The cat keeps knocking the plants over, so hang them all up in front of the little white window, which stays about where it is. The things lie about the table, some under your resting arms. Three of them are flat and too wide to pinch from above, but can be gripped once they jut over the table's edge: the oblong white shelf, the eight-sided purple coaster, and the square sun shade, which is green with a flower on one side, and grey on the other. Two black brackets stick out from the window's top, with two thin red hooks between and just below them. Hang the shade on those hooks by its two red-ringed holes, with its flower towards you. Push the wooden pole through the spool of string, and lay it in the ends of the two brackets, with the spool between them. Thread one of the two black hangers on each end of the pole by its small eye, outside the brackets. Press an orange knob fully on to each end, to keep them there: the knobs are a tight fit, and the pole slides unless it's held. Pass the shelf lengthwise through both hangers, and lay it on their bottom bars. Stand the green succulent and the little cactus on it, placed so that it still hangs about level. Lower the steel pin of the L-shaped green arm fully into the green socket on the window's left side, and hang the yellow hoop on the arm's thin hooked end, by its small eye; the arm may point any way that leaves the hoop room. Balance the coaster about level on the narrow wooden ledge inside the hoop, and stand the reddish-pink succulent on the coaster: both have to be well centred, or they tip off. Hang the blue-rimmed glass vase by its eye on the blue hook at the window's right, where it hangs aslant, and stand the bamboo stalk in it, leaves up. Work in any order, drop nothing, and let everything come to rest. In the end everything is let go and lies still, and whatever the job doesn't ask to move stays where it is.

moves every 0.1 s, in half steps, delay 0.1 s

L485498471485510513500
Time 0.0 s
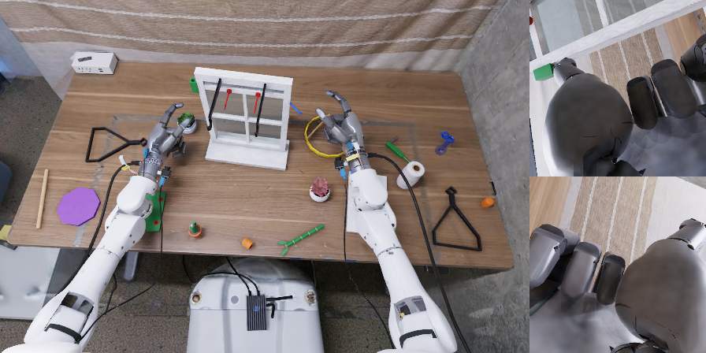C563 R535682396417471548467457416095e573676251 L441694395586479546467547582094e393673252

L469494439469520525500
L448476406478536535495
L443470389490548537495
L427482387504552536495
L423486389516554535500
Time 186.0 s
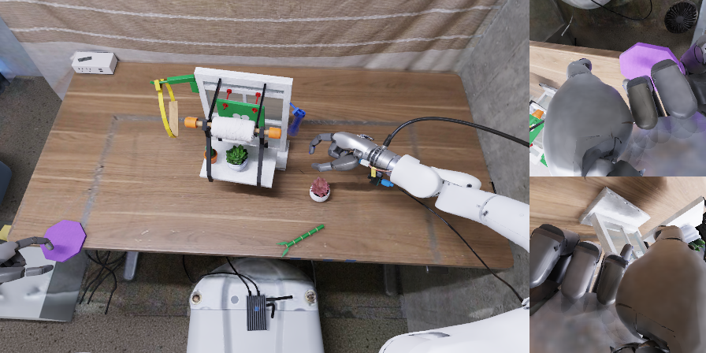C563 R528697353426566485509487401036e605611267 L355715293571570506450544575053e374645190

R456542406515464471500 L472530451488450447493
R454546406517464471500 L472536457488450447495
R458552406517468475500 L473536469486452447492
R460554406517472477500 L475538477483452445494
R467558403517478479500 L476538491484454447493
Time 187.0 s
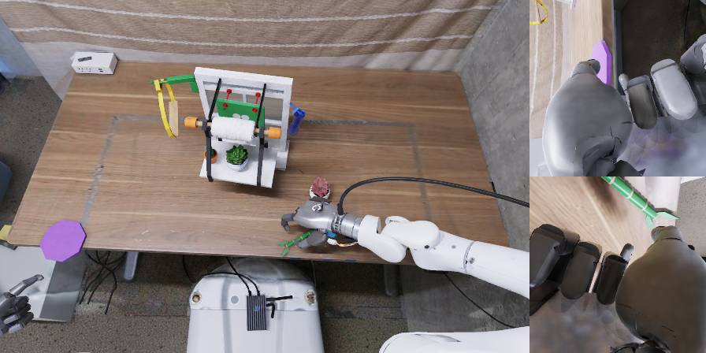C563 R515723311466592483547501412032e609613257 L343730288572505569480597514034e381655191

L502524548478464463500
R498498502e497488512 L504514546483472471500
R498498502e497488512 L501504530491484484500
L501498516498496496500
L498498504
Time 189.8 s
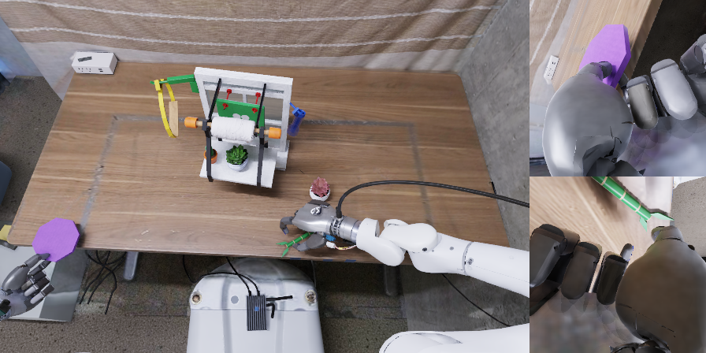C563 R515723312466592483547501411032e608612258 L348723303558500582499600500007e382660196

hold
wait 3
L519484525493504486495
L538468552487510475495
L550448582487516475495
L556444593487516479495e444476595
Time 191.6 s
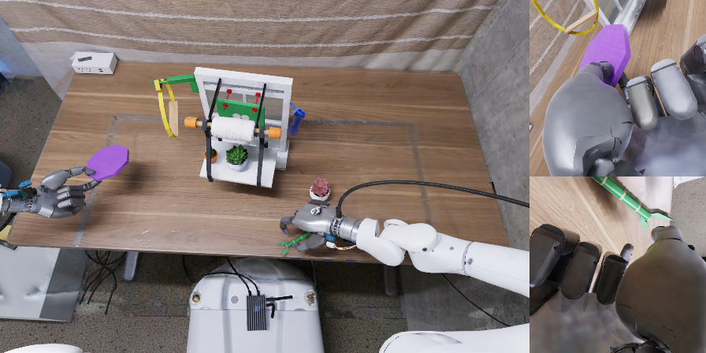C563 R515723312466592483547501411032e608612258 L385695355584501555517595473007e363635253

L550466586502516508495
L552466594506516510495
L559472603517514511495
L561476611523512513495
L544500588531504511495e515506525
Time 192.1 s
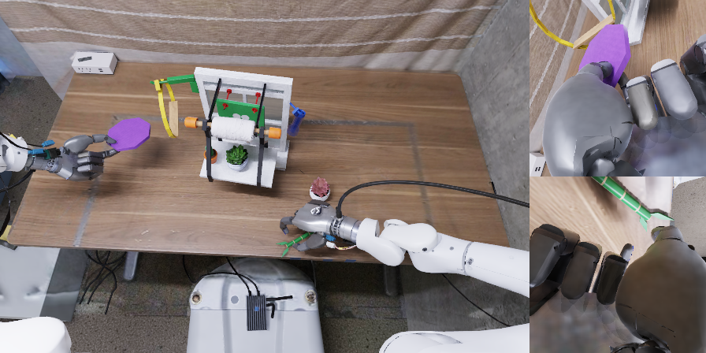C563 R515723312466592483547501411032e608612258 L397691377590507544503598479007e367630271

L527516565534498504495e497516488
L501536518516498507495
L502526496
hold
hold
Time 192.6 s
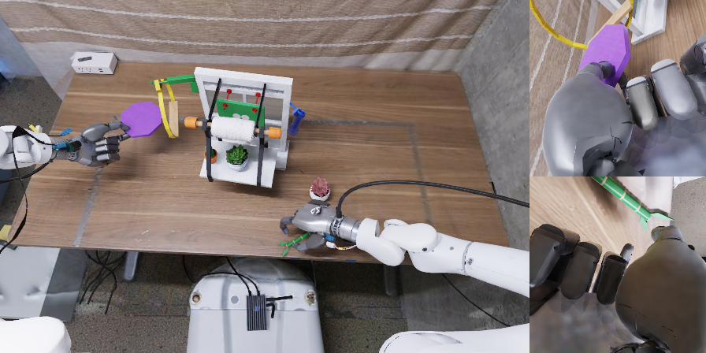C563 R515723312466592483547501411032e608612258 L401693385589502545501600494007e369632272

hold
L512496501
L524496501
L534496500500500498495
L534498502
L538500504
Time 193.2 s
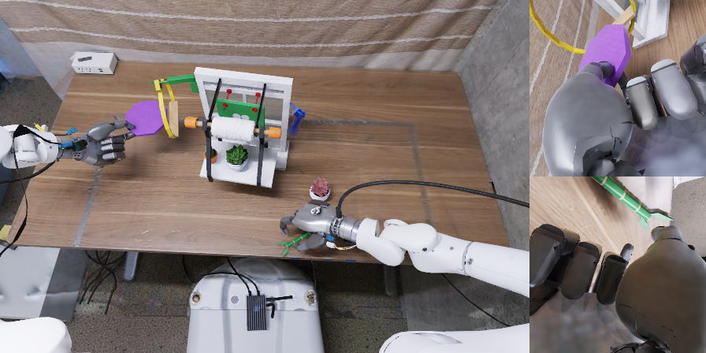C563 R515723312466592483547501411032e608612258 L406692386589501546501600494007e369633272

L544500504
L548500504
L544502504
L530500503
L524500503
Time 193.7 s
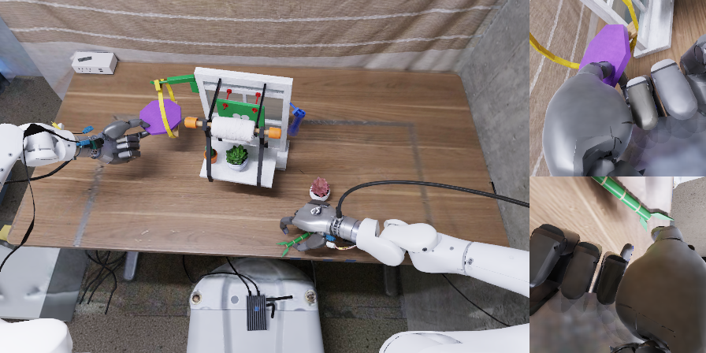C563 R515723312466592483547501411032e608612258 L416692387589501546502600494007e370635272

L522500503
L522500501
L518500501
L512500501
L512500501
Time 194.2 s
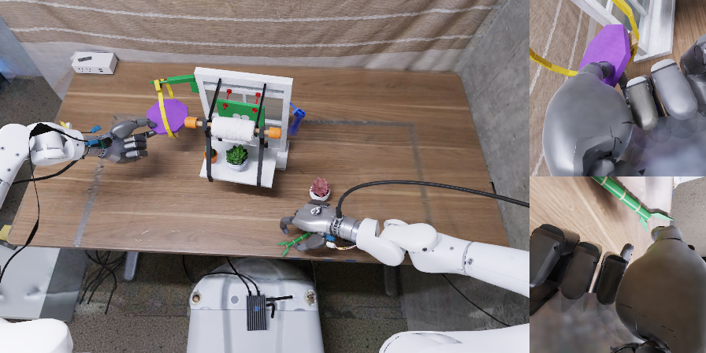C563 R515723312466592483547501411032e608612258 L420692387589501546501600494007e370636272

L514502501
L516504501
L512504501
L506502500
hold
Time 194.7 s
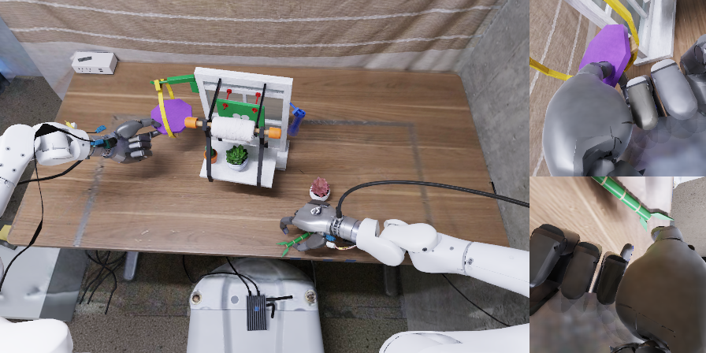C563 R515723312466592483547501411032e608612258 L423693388589501546502600494007e371637272

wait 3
L500502500
L500506502
L500508500
L500510500
L500510500
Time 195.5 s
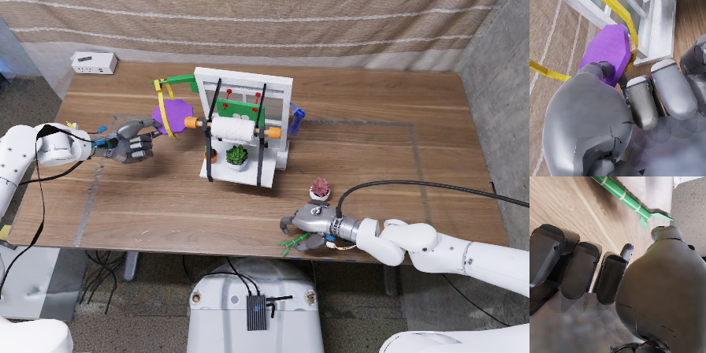C563 R515723312466592483547501411032e608612258 L423694388589501546502600495007e371637272

L500508500
L500504498
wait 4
L500502498500500500514
L500500494500500500510
L500500492500500500520
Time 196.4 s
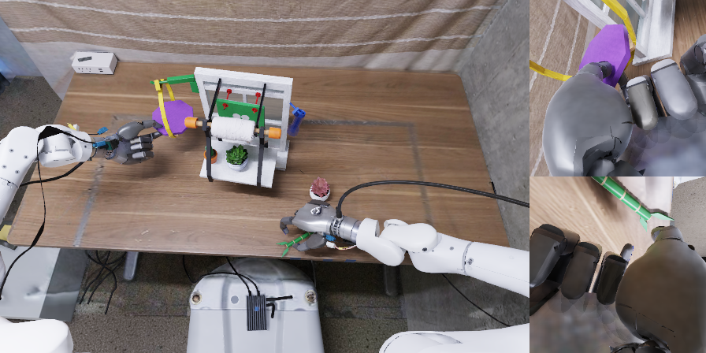C563 R515723312466592483547501411032e608612258 L423695387589501546502600494013e371638272

L498498494500500502514
L498498498500500502508
hold
hold
hold
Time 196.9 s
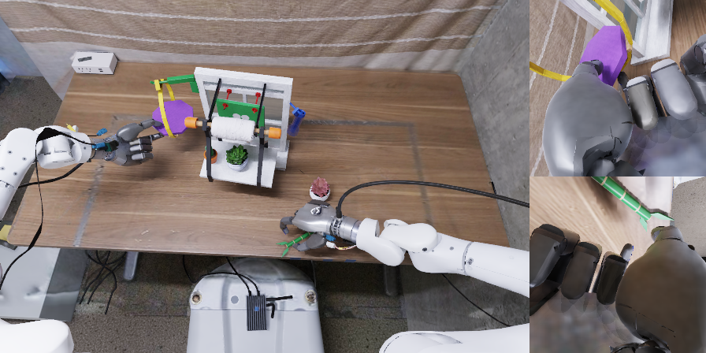C563 R515723312466592483547501411032e608612258 L423694386589502546501600494026e370638271

R504508502509500484500
R506518502517500467500
R500516496520500463500
R498518494520498461500
R498520490518498463500
R495522488518498463500
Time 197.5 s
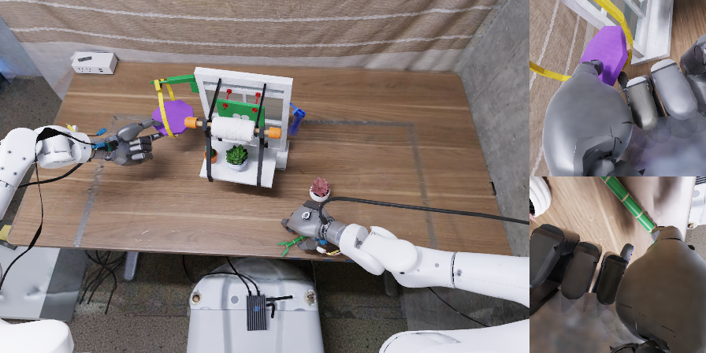C563 R519728315500600502547502412032e607614260 L423694387589502546501600494026e370637271

R495528484511498475500e482534539
R491530480502498490500e489536517
R502526490
R502518500
R498512500500500500483
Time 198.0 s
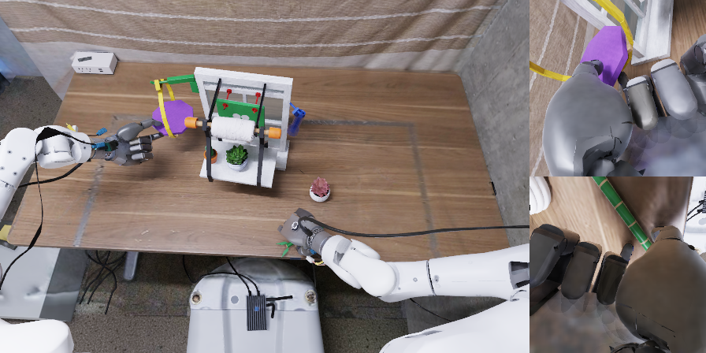C563 R519733313511599507548501412032e604618267 L423694387589502546501600494026e370637271

R494508498500500500483
R494504498500500500480e500512496
R498502500500500500487e502510492
R500500500500500500494
R500500498500500500494
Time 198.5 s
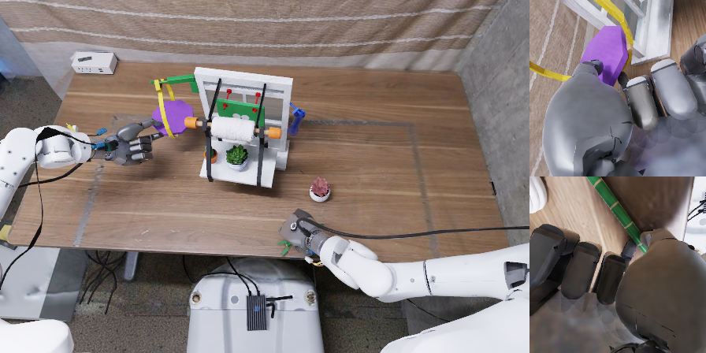C563 R518734313511599507548501412008e604620267 L423694387589502546501600494026e370637271

R500500498500500500494
R498480498
R498458498
R496446500
R498446500
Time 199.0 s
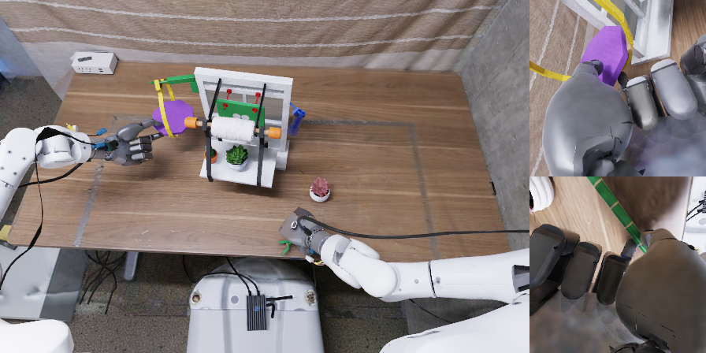C563 R518728313512599507548500412008e605618265 L423694387589502546501600494026e370637271

R498468500
R498486502
hold
hold
R500502496
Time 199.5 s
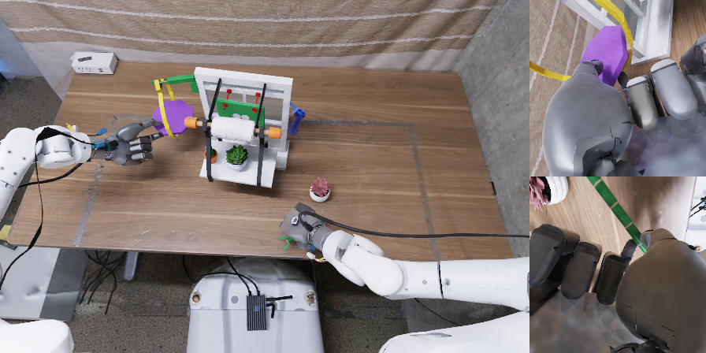C563 R518724313512599507548501412008e607614260 L423694387589502546501600494026e369637270

R500502496
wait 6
R499470526493504514494 L479500489
R501440554485508529494 L459500478
R509402604490512537494 L440500463
R516388619490514541494 L438498453498502502500
R522384623488514543494 L483478427494512508500
R526388619488514541494 L530458409493520512500
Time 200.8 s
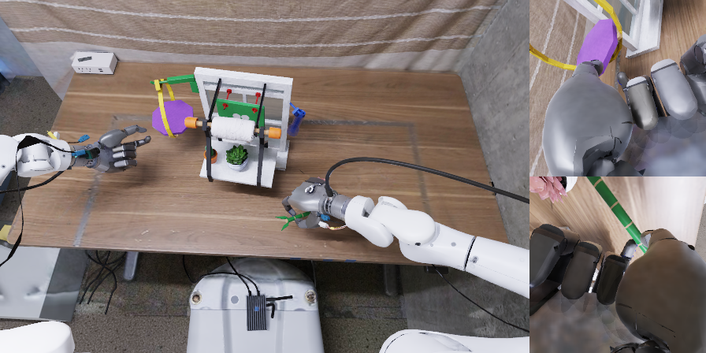C563 R517705327477596487540498408008e609609255 L412692377590505544498600493026e365631264

R529392617488514541494 L565444399495528514508
R529396611486514541494 L565448399497528516508
R535400608484516541494 L573452400503530514508
R535404603484516541494 L578456402505530512505e488462463
R537408598484516543494 L588460404508530510507e490466464
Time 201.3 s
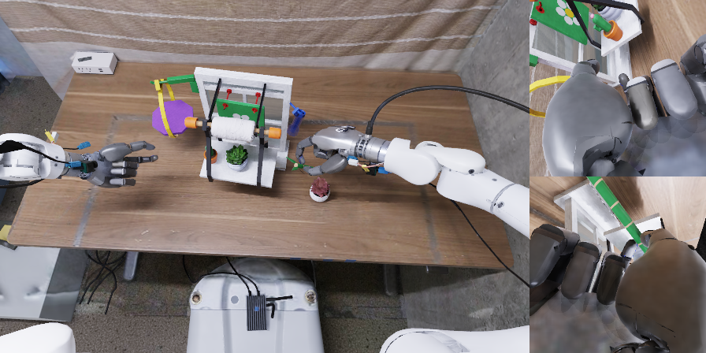C563 R522678352439576479528496404008e606604265 L429679353596516521486599494036e360620254

R534412595482514545494 L590462408514532509505
R536416592482516545494e467514564 L598468411518532509507
R534420593482516545494 L604472415522532507506
R532426589480516551494 L610478421526532507508
R528430587481516555494 L615482425530532507506e504552498
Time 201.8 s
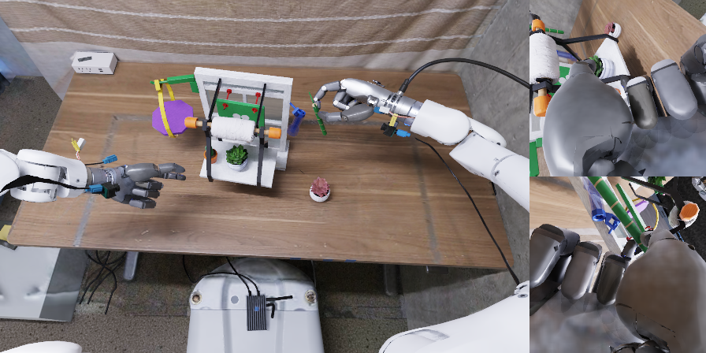C563 R529652376409536480518490402008e599609278 L453671333598522499478596516047e359620249

R519452575481516557494 L623490430536532506508e509584512
R507464570481516563494 L631490438540534504506
R488498543485512555494 L636496446542532504508
R475524521488508543494 L638504452544532506507e547604556
R480524505493504522494 L640516457546530508509e565612567
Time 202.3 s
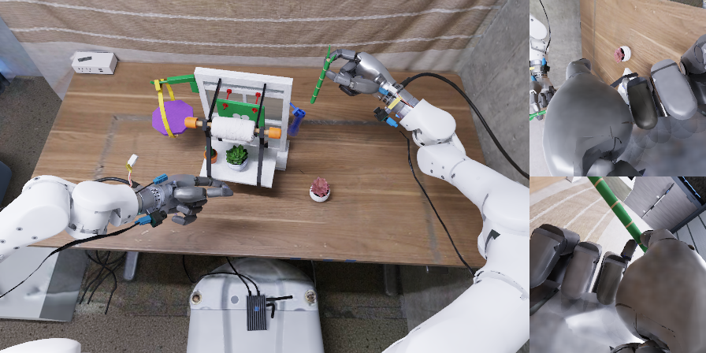C563 R531644390402485491512482402008e592622286 L481671322593535486479580556058e365637255

R490510500498500506494 L642524463548530508507
R500496504 L635536470545528512509
R502494504 L629546474541526514506
L622558488541524518509e583538572
L616572495539524524507e584516578
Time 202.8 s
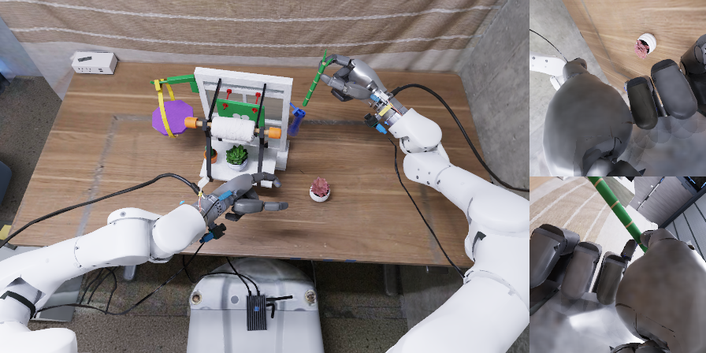C563 R529646390402483491513482403008e590626287 L511678323585552490484543589071e385657272

R500496502 L601590513537522530506
R500496502 L593598528536518534500
L574606545530516541500
L561606557526514543500
L540604576520512545500
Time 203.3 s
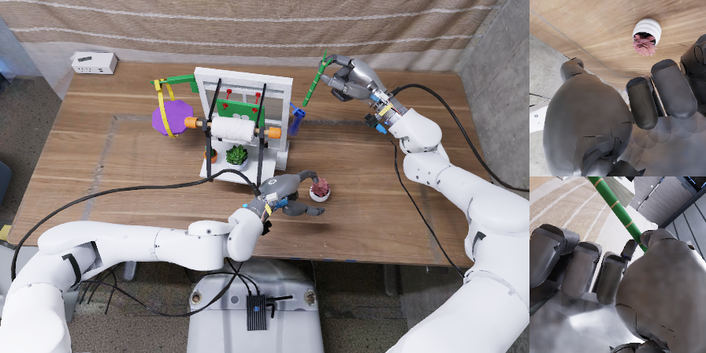C563 R529645390402483491513482402008e590626287 L532699334565576500490508599076e407656289

L528604581514510545500
L512584576510508540500
L503566564505506532500e566448539
L498536538503502518500
L497512518502502508500
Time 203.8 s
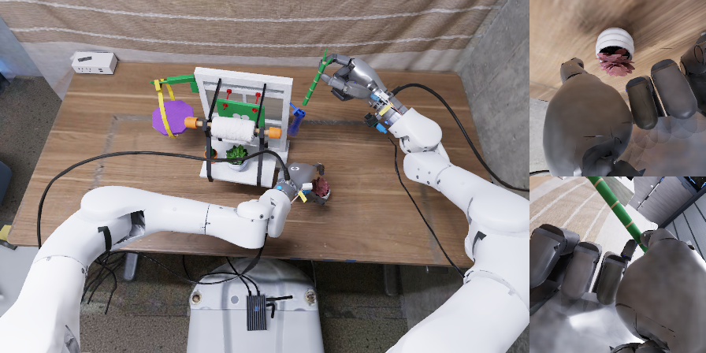C563 R529645390402483491512482402008e590626287 L536717350541591503495499600076e423646301

L498506502
L498506498
L498504498
L500504498
L500504498
L498504498
L498504498
L498504498
L498504498
L498504498
L498504498
R498508498498502500494 L498504500
R498516496498504498494
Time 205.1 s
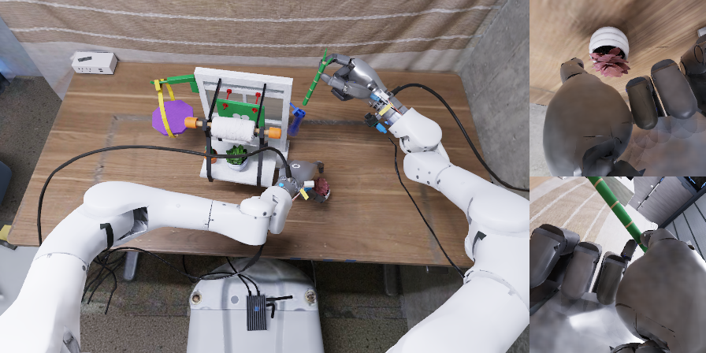C563 R529645391402483492512482402008e590626287 L536717350540592502496499600076e425645302

R496522492498504496495
R496522492496504498495
R496518492496504498495
R496518490
R498512494
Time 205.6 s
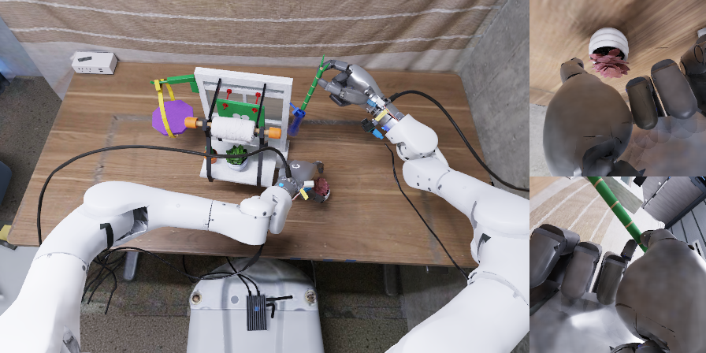C563 R528649390401485495508480402008e591625285 L536718350540592502496499600076e425644302

R496512494
R496516494
R496520494
R496522494
R498514496
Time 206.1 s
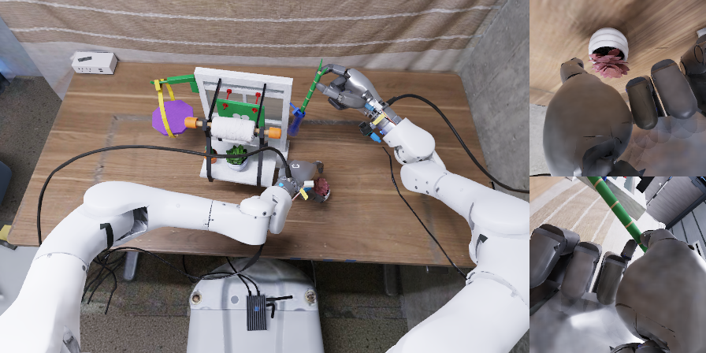C563 R527652389401485495508480402008e591626285 L536718350540592502496499600076e425644302

R500506498
hold
hold
R496516496
R494528494
R490538492
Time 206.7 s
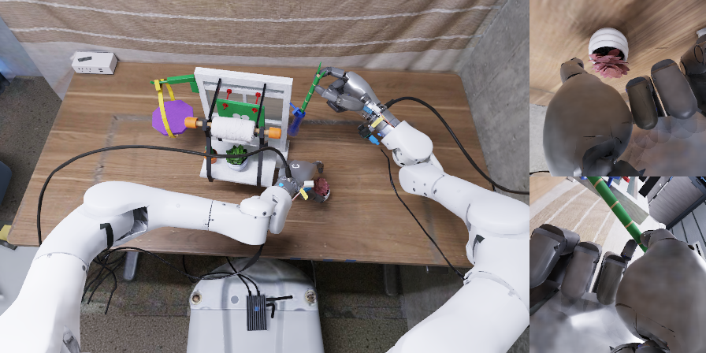C563 R527655388401485495508480402008e590628286 L536718350540592502496499600076e425644302

R492536492
R492534492500498500495
R494530494
R494524496
R496520496
